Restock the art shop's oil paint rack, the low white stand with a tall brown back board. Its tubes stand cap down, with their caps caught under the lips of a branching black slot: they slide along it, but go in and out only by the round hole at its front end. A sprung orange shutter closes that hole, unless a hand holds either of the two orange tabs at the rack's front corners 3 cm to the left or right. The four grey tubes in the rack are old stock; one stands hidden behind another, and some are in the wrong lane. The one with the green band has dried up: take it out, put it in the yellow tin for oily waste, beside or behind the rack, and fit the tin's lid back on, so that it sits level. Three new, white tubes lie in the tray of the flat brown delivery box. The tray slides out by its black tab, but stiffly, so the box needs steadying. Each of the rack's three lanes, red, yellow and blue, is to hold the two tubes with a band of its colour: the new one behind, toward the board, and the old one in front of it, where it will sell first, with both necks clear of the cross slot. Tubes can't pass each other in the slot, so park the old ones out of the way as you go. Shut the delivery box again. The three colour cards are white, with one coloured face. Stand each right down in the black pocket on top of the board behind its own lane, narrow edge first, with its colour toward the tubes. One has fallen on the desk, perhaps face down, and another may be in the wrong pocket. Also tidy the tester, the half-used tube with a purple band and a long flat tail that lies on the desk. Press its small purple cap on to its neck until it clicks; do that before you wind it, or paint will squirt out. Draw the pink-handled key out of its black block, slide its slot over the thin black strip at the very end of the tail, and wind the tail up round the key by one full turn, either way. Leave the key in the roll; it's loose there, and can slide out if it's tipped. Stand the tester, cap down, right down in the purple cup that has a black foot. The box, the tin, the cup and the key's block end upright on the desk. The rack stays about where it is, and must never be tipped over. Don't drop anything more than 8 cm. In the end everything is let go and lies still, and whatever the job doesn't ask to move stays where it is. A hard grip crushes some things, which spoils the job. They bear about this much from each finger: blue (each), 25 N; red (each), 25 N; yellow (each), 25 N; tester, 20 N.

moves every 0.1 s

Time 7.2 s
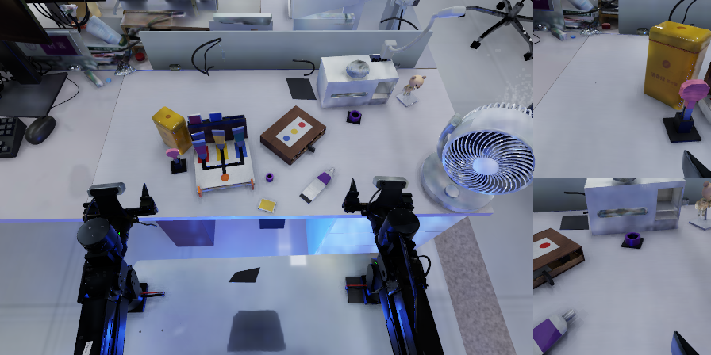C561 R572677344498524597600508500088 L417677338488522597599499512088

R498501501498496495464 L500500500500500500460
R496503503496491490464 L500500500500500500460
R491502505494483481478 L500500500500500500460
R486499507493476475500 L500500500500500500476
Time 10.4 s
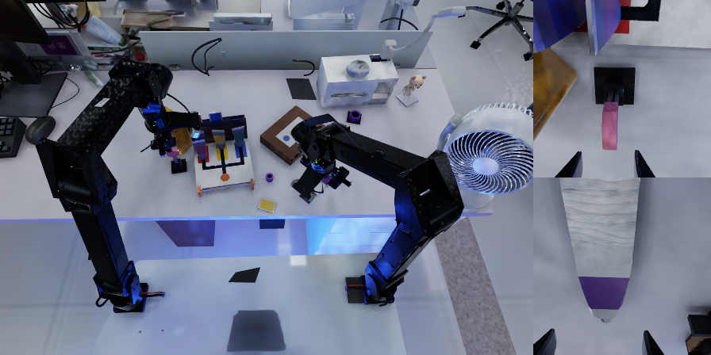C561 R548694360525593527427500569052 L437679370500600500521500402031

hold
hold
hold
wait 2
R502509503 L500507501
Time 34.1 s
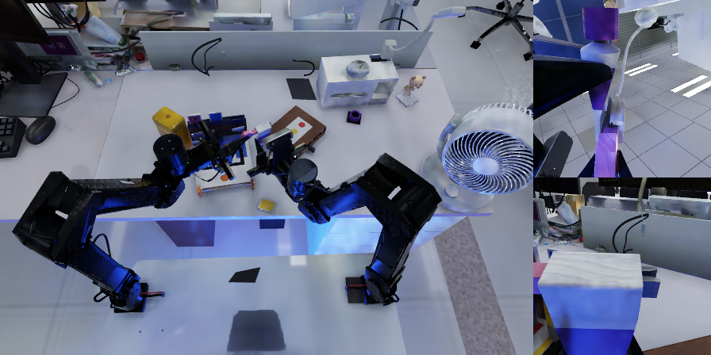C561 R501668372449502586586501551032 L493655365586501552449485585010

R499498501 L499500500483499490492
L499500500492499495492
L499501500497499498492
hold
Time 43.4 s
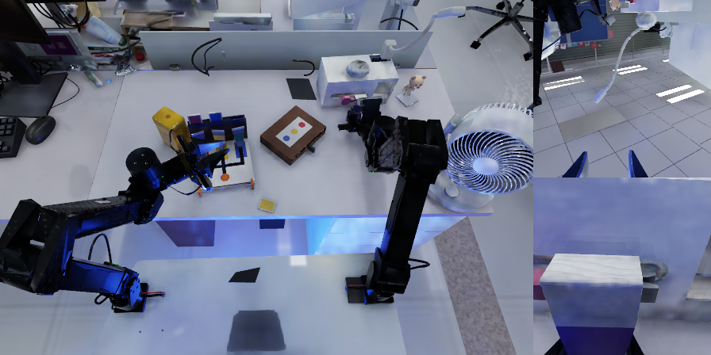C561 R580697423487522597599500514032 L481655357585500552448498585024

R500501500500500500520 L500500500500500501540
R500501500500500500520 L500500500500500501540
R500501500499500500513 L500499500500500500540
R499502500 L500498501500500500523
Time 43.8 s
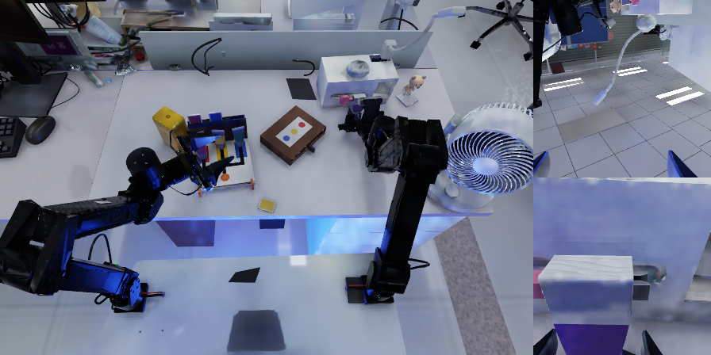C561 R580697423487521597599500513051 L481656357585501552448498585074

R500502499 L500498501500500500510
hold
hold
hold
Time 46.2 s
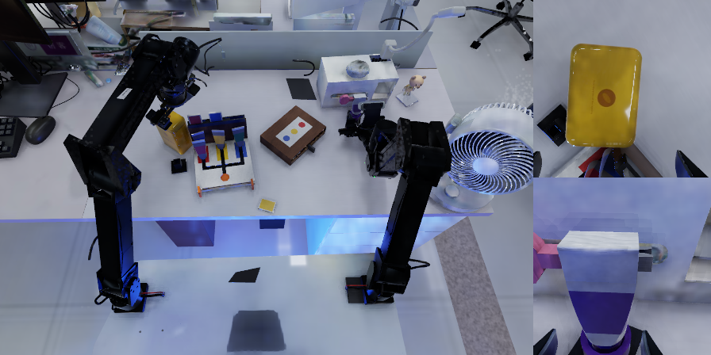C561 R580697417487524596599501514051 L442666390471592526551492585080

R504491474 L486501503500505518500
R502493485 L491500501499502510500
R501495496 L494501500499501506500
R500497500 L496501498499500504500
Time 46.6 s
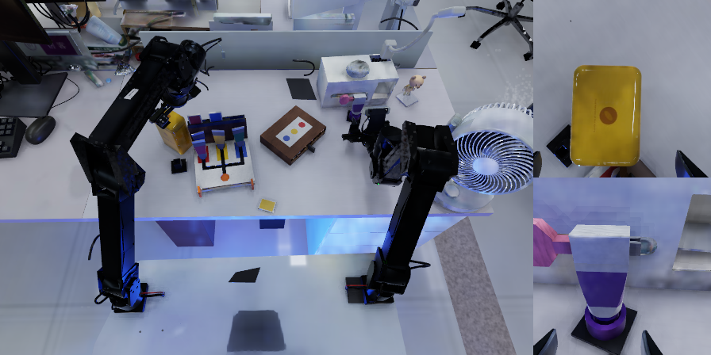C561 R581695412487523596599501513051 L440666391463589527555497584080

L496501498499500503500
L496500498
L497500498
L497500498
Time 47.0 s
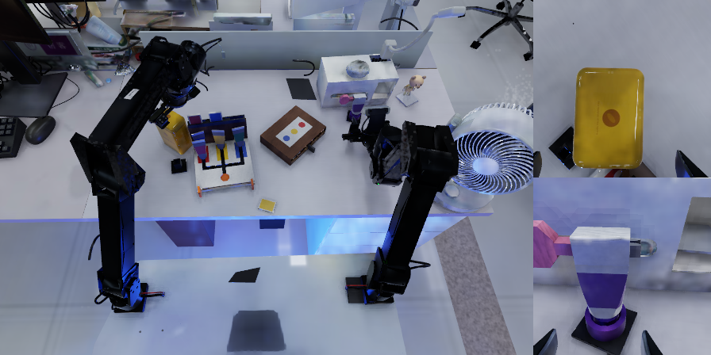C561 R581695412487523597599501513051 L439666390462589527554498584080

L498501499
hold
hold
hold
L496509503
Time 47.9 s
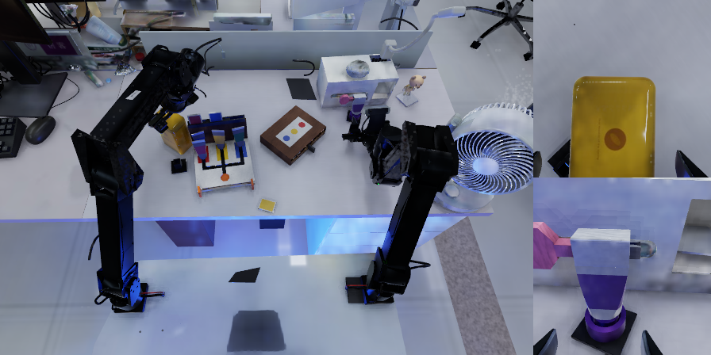C561 R581695412487522597599501513051 L437673391460588524555501584080

L496506506
L497503505
L498502504
L499502503
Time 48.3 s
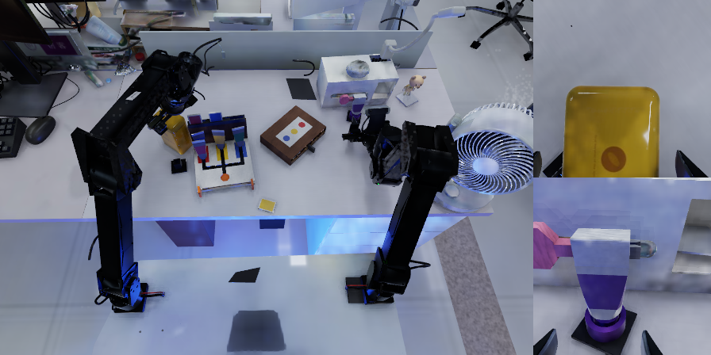C561 R581695412487522597599501513051 L435676392460588525555501584080

L498502504
L498503504
L498502504
L500500503
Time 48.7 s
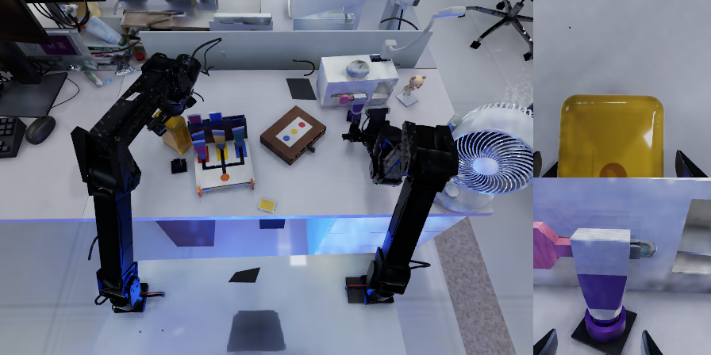C561 R581695412487522597599501513051 L434678393460588525555501584080

L501498502
L502497501
L502497501
L502496501
L502496501
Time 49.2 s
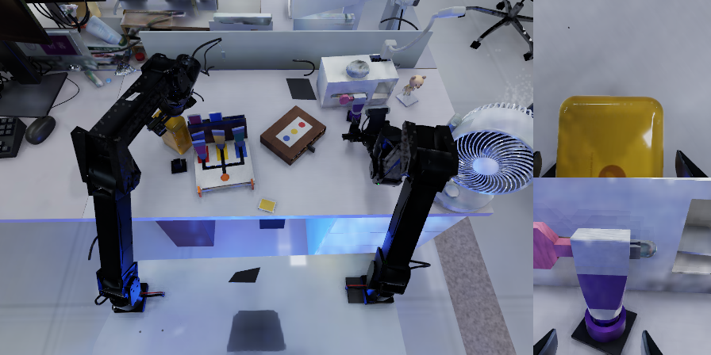C561 R581695412487522597599501513051 L434678393460588525555501584080

L501497501
L501498501
hold
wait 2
L500500500500500500492
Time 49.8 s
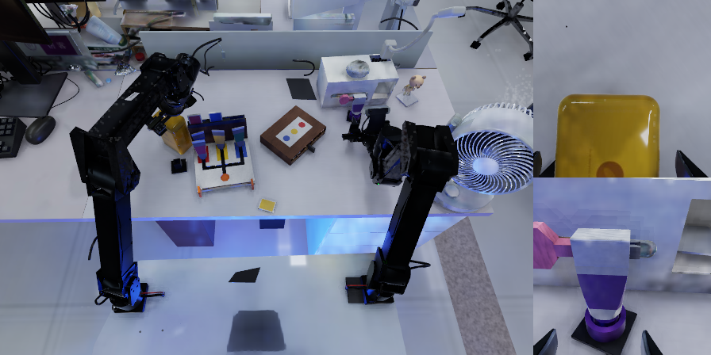C561 R581695412487522597599501513051 L434677393461589526555500584078

L500499501500500500492
L500500500500500500484
L500501499499500500484
L500502499499500500484
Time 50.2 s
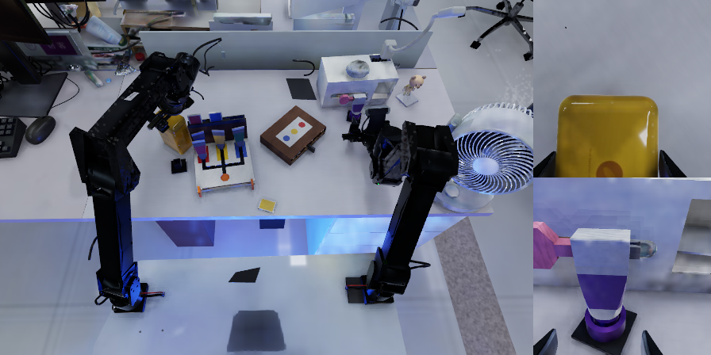C561 R581695412487522597599501513051 L434677394461589526555499584059

L500501499499500500484
L500501500500500500484
L500501500500500500492
L500501500500500500492
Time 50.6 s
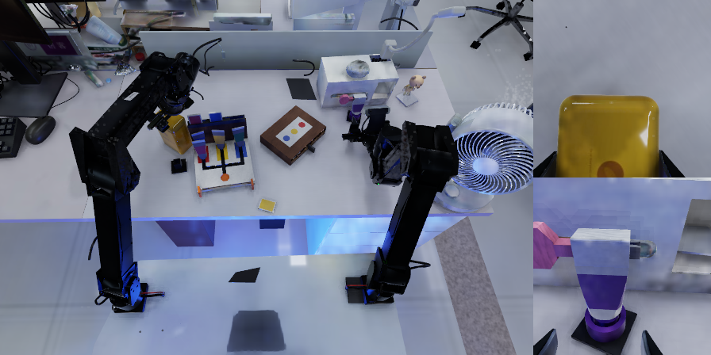C561 R581695412487522597599501513051 L434677393462589526555499584058

L500497500500500500492
L500494500
L499488500
L498483500
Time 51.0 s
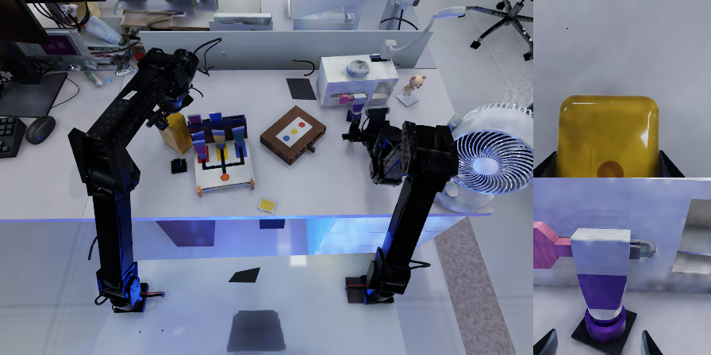C561 R581695412487522597599501513051 L435673394462589526555498584058

L493489485
L488496470
L488496469
L487498473
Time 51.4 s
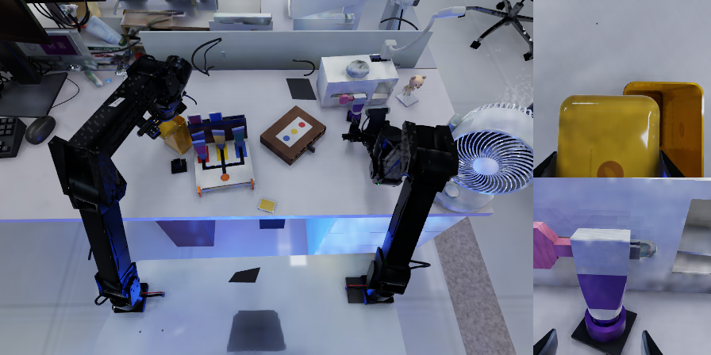C561 R581695412487522597599501513051 L431672383462589525555500584058

L484505472
L483507472
L483510476501501501490
L482515478
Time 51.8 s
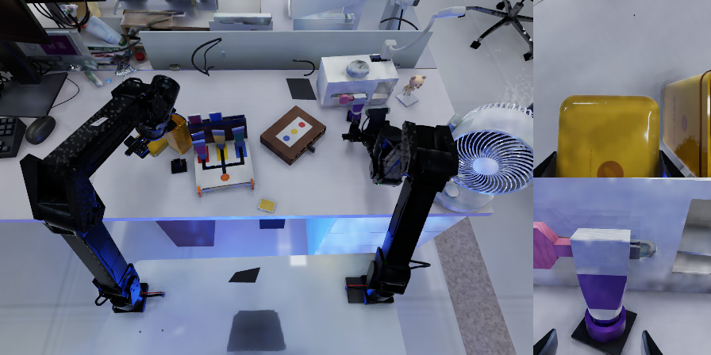C561 R581695412487522597599501513051 L425676371461589524555501584058

L481518479
L481522486
L481526492
L481527495
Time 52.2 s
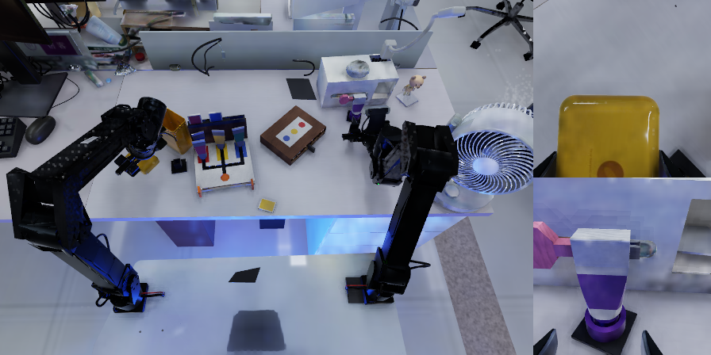C561 R581695412487522597599501513051 L417686363461589524555501584058

L484528503
L486527510
L489526512
L491520509
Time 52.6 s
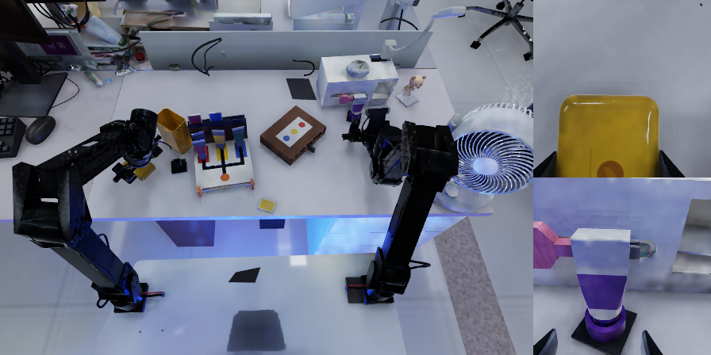C561 R581695412487522597599501513051 L412696365462589525555500584058

L495516508
L497515506
L498514505
L498511504
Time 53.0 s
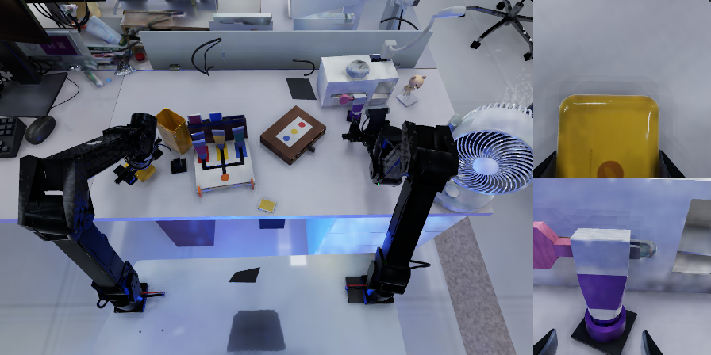C561 R581695412487522597599501513051 L411701366462589525555500583058

L498509504
L499509503
L499509502
L500509501
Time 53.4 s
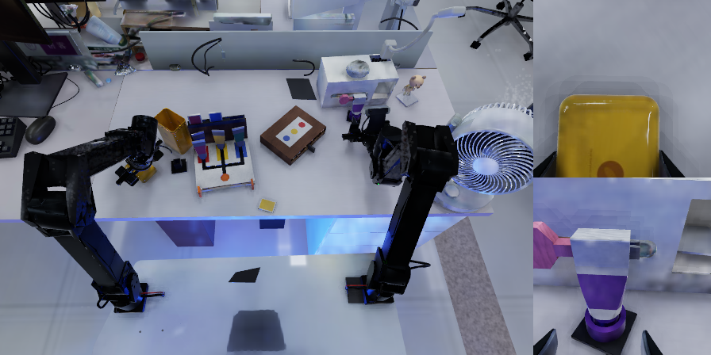C561 R581695412487522597599501513051 L410704367462589526555500583058

L500508501
L500505501
L500503501
L500502501
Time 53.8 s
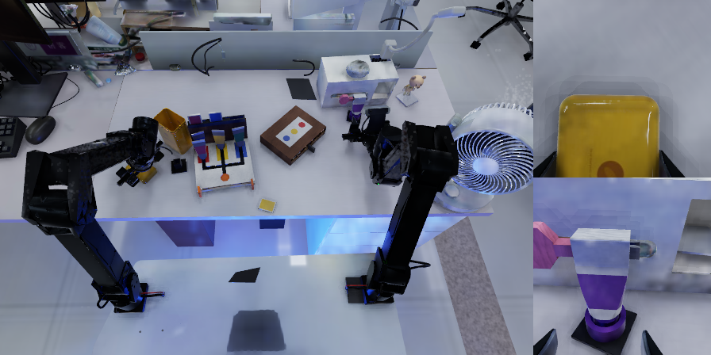C561 R581695412487522597599501513051 L410705367462589526555499583058

L500502500
L500502500
hold
hold
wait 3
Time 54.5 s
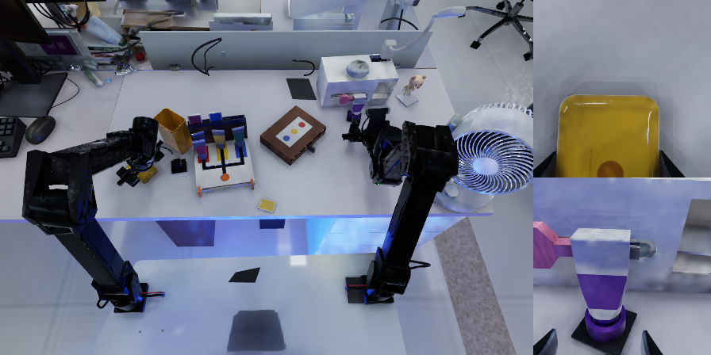C561 R581695412487522597599501513051 L410705368462589526555499583058

R501500500500500500494 L500501499500499500523
R501500500500500500494 L500501499500499500523
R500500500500499500488 L500500500500499500515
R499500500500499500488
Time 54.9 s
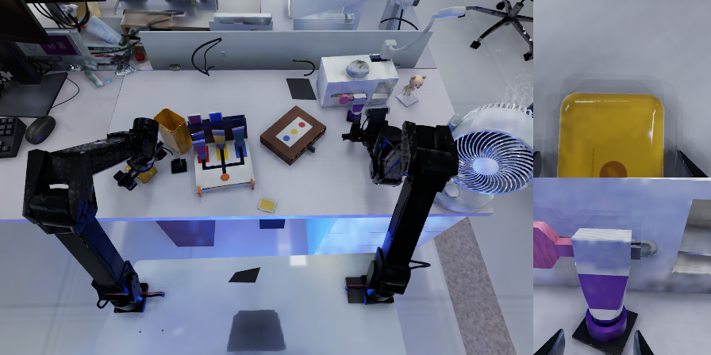C561 R581695412486522597599501514039 L410706367462589525555500583080

R499500500500500500488
R500500500500500500488
R501500500500500500488
R501500500500500500488
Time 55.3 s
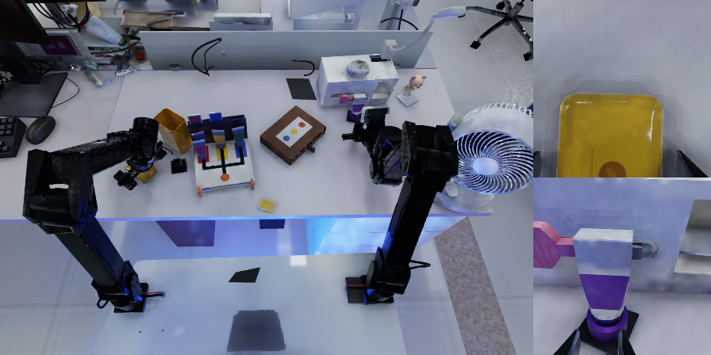C561 R581695412486522596599501514021 L410706367462589525555500584080

R500500500500500500488
R500500500500500500489
R500500500500500500492
R500500500500500500494
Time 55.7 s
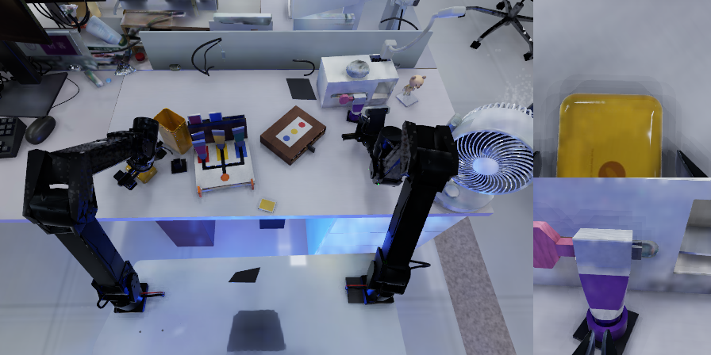C561 R581695412486522597599501514004 L410706367462589525555500584080

R500500500500500500495
hold
hold
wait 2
R488500492500492499500
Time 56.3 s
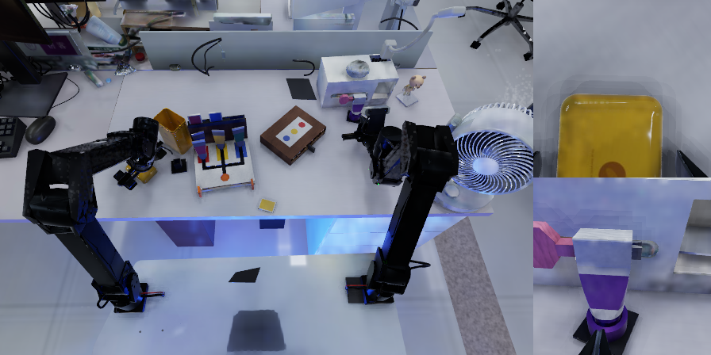C561 R580695411485523596599501515000 L410706367461589525555500584080

R477501483499485498500
R469499477499480498500
R467497476500480498500
R477498483500486499500
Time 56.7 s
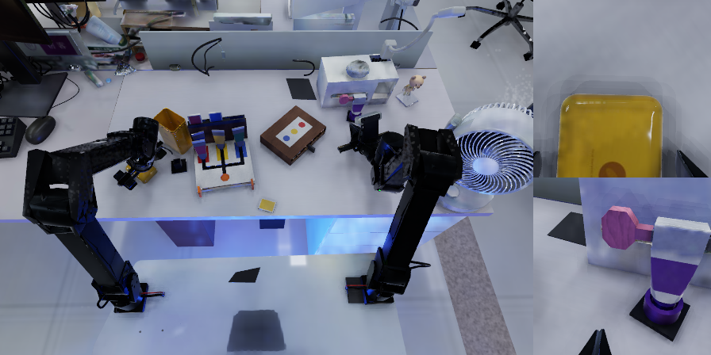C561 R571695403465524590593499536000 L410706367461589525555500584080

R477499483499487499500 L506488495
R472499479499485498500 L511476491
R475500481499487498500 L511475492
R475501482498487499500 L516481488502505501500
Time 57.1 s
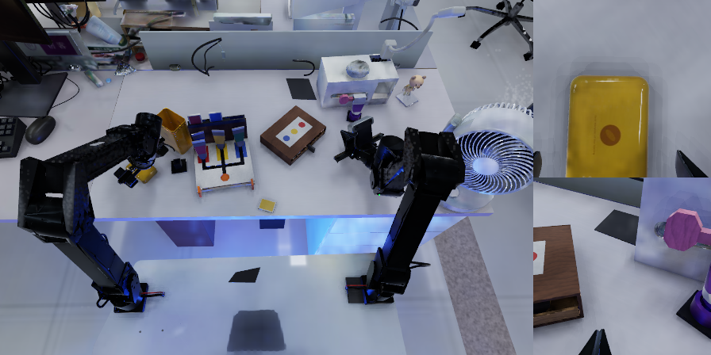C561 R563695396452525584586498551000 L414698365461588527556499583080

R474501480498487499500 L523486482503509503500
R471501478498485499500 L528486481504511503500
R471501478498486499500 L530487487504511503500
R473501478499486499500 L532488491504510503500
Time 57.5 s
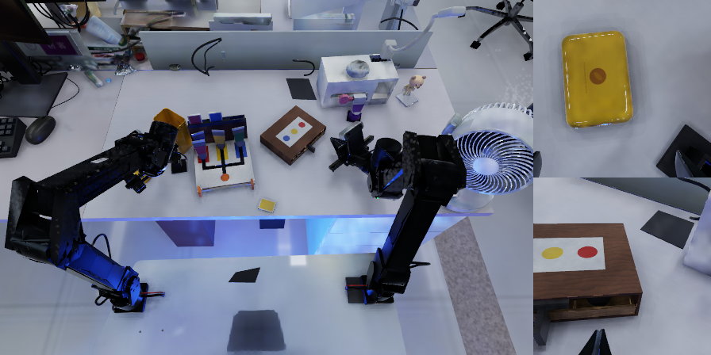C561 R553694389439527574577497564000 L426693360463585537567497574080

R473501478499486499500 L534489492504510503500
R480501484498490499500 L523492494503507502500
R480501484498490499500 L523492498503506502500
R477502481498489500500 L528491500503507503500
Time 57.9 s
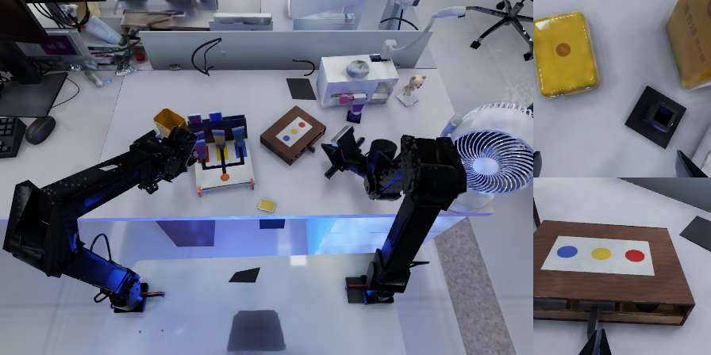C561 R547694383431528567569497573000 L435690359464583543574497567080

R473502477498486500500 L536489502504509502500
R480501483498489500500 L524493501502506502500
R481501483498490499500 L523493504502506502500
R478502480498489499500 L528491506503507503500
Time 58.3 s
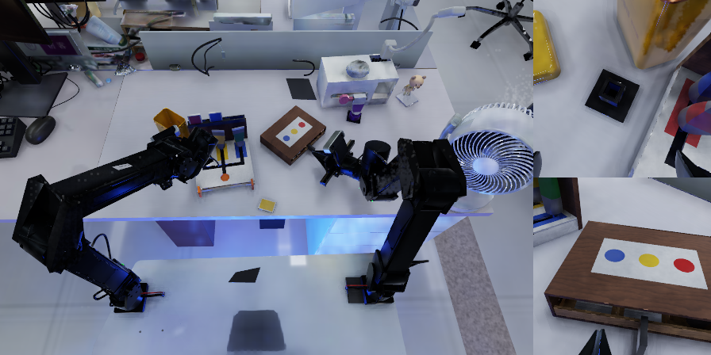C561 R539694376422530555557497582000 L448686361468580551582497557080

R474502477498486499500 L535489508504508502500
R481502482498489500500 L524493506502506502500
R482501483498490500500 L523493507502506502500
R479500481498489499500 L528492510503507503500
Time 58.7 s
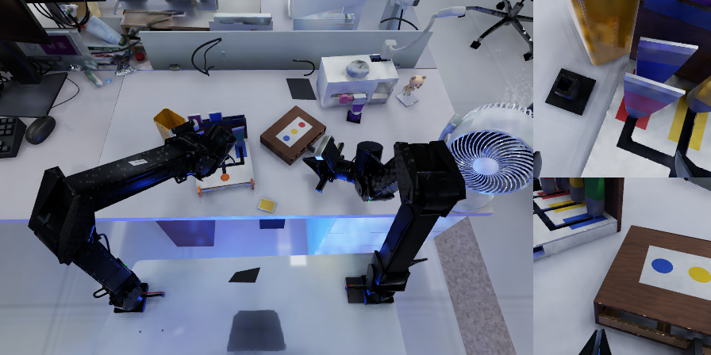C561 R531694370416531544545497589000 L459682364471577557587496550080

R475500478498486499500 L535490513504509503500
R482501483498489500500 L523493509502506502500
R484501484498490500500 L522493512502506502500
R481500482498488500500 L527492515503507503500
